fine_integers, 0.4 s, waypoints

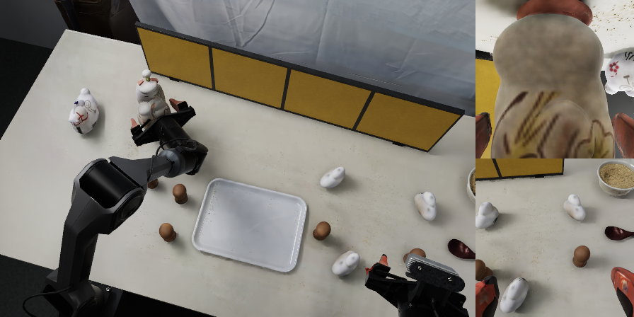R 203 -320 228, 74 -10 -66, -12 -99 2, 99. L 468 302 97, 60 69 -40, -75 66 1, 99. Camera -8 -48 985, 42 11 -90, 26 -97 0
20302,-31966,22755,27975,-1565,12621,9870,46793,30249,9677,-8276,18543,5551,9898

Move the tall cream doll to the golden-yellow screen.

20305,-31968,22757,27972,-1579,12627,9956,41457,24238,16136,-8802,19597,5227,9980
